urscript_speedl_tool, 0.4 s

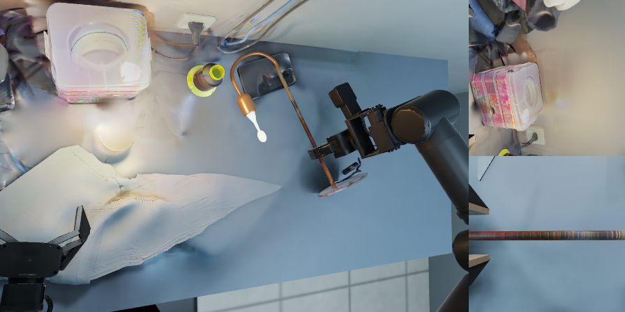R 611 774 39, -3 98 -19, 93 10 37, 44. L -30 635 -45, 13 27 95, 99 3 -14, 107. Camera 852, 42 91 3, 91 -42 0

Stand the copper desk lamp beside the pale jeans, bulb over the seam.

speedl(in_tool([0.002, 0.000, 0.035, -0.01, 0.01, 0.01]), a=5) # right
rq_move(170) # right
speedl(in_tool([0.000, 0.000, 0.000, 0.00, 0.00, 0.00]), a=5) # left
rq_move(0) # left
